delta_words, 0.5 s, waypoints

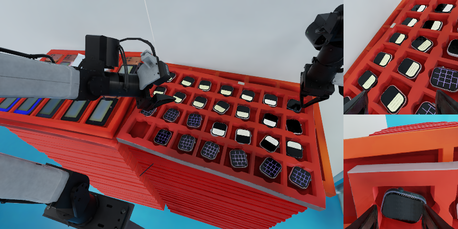R 349 461 389, 0 100 1, -40 1 -92, 44. L -57 349 376, 79 51 34, 16 35 -92, 65. Camera 465, -11 77 62, 99 14 0

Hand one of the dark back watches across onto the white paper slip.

R down 17 near 4 tipnear 1 open 1 L left 1 away 1 tipaway 0 open 1
